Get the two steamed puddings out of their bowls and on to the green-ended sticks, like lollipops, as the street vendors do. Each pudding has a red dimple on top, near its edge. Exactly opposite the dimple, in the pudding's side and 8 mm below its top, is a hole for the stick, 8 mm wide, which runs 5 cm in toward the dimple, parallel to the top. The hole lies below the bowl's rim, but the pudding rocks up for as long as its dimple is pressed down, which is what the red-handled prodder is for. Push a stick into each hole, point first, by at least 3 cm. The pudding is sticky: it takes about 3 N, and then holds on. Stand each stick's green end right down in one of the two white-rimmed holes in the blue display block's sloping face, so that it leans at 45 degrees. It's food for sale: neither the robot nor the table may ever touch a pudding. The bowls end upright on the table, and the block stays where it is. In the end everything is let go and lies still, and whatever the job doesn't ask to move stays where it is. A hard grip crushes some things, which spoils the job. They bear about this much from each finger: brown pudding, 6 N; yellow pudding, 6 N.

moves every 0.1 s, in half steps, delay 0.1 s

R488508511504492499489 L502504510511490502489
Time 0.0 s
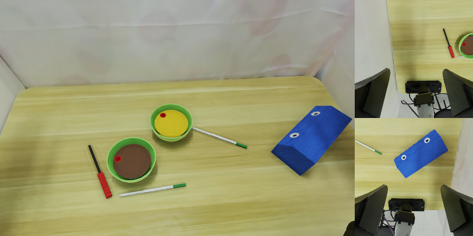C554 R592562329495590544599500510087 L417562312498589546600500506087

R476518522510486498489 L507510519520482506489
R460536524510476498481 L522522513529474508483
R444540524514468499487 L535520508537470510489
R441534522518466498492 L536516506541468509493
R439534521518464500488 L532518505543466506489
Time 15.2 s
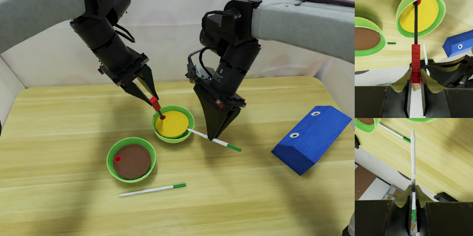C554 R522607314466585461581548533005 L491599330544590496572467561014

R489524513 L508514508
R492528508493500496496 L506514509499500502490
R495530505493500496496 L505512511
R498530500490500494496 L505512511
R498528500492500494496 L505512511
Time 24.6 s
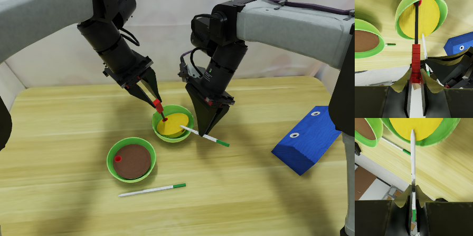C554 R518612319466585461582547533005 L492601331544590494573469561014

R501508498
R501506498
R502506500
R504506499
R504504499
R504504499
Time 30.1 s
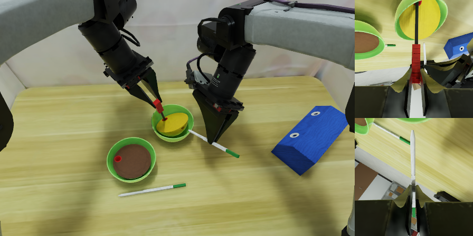C554 R523611314469585457583546531005 L493601331543590494573469561014

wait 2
R500502500498498499496
R502502500496498499496
R499502504493496497496
R499506506489494496496
R499510506486494495496
R502520500480494492496
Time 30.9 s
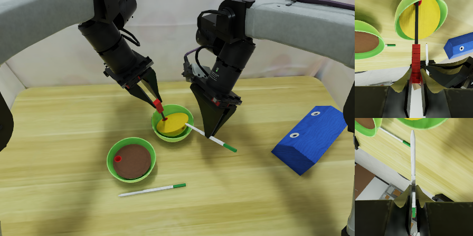C554 R521609317467585460580548535005 L493601331544590494573469561014

R508522492479496489496
R510520489479496491496
R511516487479496491496
R511516487481498490496
R511516487483498490496
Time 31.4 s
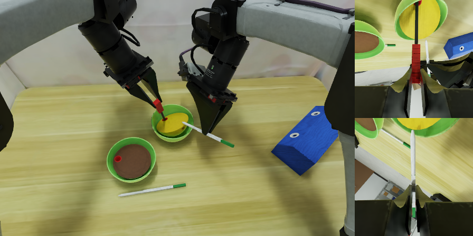C554 R520610319468584457579549537005 L493601331544590494573469561014

R513518485483500490496
R511518485483500490496
R511518485483500490496
R511518485483500490496
R509516488486500491496
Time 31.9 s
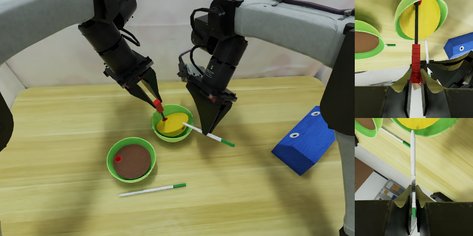C554 R520610318469584454580549536005 L493601331544590494573469561014

R508508490490500494496
R505500495
R501496498
hold
hold
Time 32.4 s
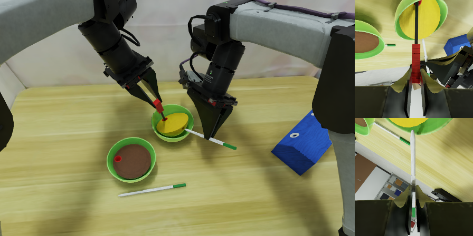C554 R521612317472582450581548533005 L493601331544590494573469561014

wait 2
R498502500
R496504501
R494506501
R493508504
R491508506502498501496
R490510509
R488512509
R487514507
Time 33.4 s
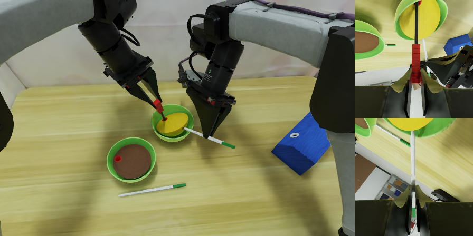C554 R520612318472582450581548534005 L493601331544590494573469561014

R489514505
R491512504
R490510502
R492508502
R494506499
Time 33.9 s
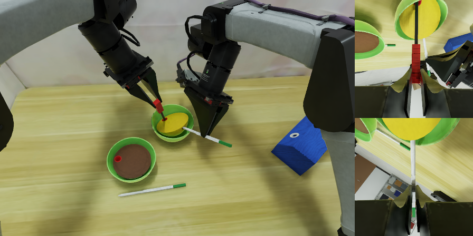C554 R520614319472582450581548534005 L493601331544590494573469561014

R494506499
R493506497
R496506499
R496506501
R496504501
R496502501
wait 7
R495506505
R492508508
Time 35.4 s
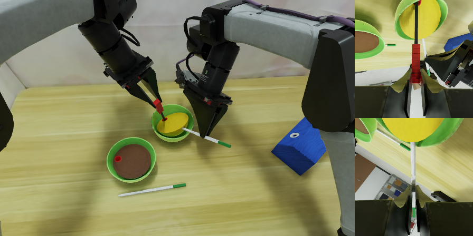C554 R519614319472582450581548534005 L493601331544590493573469561013

R485516516
R480520521
R486516518
R489512513
R492508508
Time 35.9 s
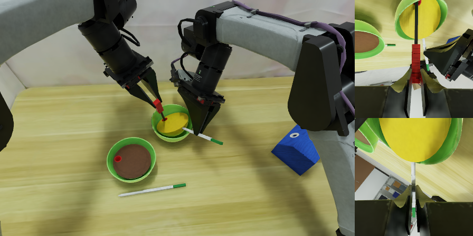C554 R516617323471582451580549535005 L493601331544590493573469561013

R491506506
R491508506
R490512509
R486516511
R488516511
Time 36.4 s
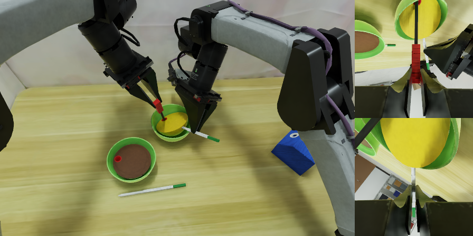C554 R514618325472582450580548534005 L492601331543590494573469561014

R488516511
R494512508
R497510505
R499506502
R500506502
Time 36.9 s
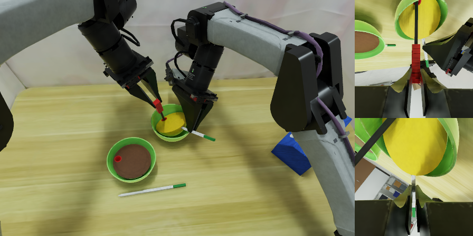C554 R513619326471582450580549535005 L492601331543590494573469561014

R500506502
R500506502
R500506502
R500506502
R502506501
R502506501
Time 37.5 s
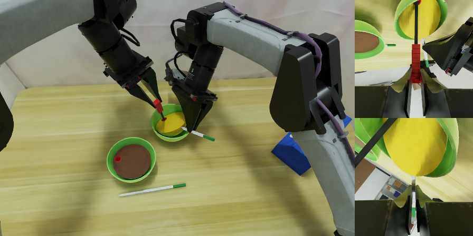C554 R512619326471582450580549534005 L492601331543590494573469561014

R502506501
R502504501
R502506501
R502504501 L499494496502500500490
R502500501 L499486494504500499490
L495464489509500496490
L494442483515500494490
R502498501504500499496 L484420477523496493490
R503494505507500503496 L477406473526492490490
R505486503510500506496 L457428465520482491490
R504476501515500511496 L438454465515474492490
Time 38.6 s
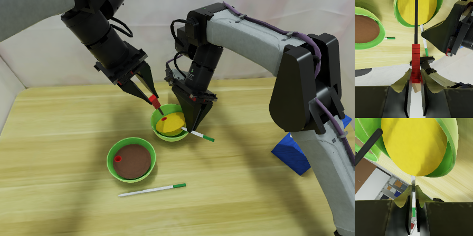C554 R512620326471582450581549533005 L490591326546589501572463559014

R502466501520498514496 L435480470507470496490
R501450506527498518496 L435490476505470497490
R502436508530498522496 L437494478507470496490
R500424508533498525496 L432498473505468497490
R498422511531498526496 L444496482508474498490
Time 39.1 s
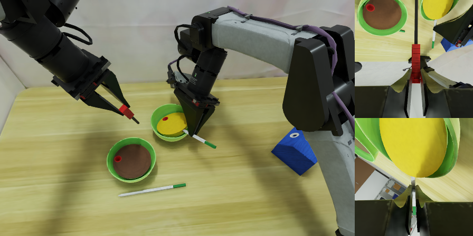C554 R513620324469583454579550536005 L477588315545589507560464571014

R501420514535498527496 L444494482508474498490
R506424515537498528496 L439498477508472498490
R510424516540498530496 L431504469504470499490
R530426530551500525496 L438500473506472499490
R547432544562500520496 L450498479506478499490
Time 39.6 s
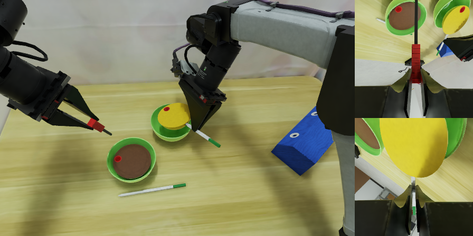C554 R515614324461585465575551542005 L464589308544589514546464581014

R568440554567502513496 L471500488504486499490
R575446565570502508496 L485500495504494499490
R555454559559500507496
R557458558561500506496
R561458560563500506496
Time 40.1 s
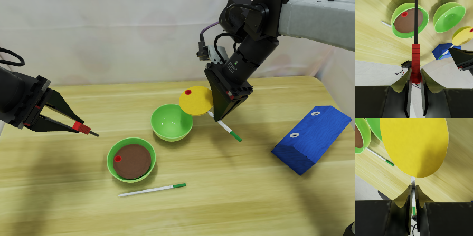C554 R528610330459591490577540550005 L459588306543589519540463584014

R553456549555500506496
R555446561563502506496
R559446566567500505496
R550450554558500503496
R556444563563500504496 L501500504
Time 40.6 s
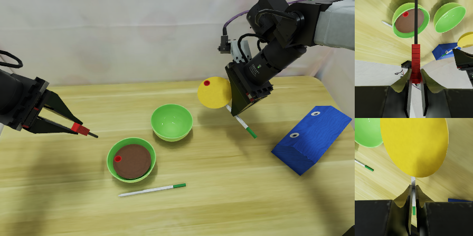C554 R540610335461591511579527554005 L459588305543588519539463584014

R560444570568500502496 L501500504
R551448558560500502496
R556440565566502501496
R560434572572500501496
R550436562564500501496
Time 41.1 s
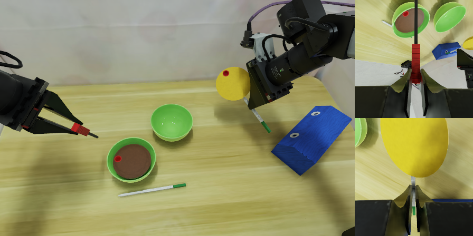C554 R551610341463588531582515556005 L459588305543588519539463584014

R558430571570502500496
R559426576576500499496
R550430564567500498496
R560422570571502498496
R561414576579502496496
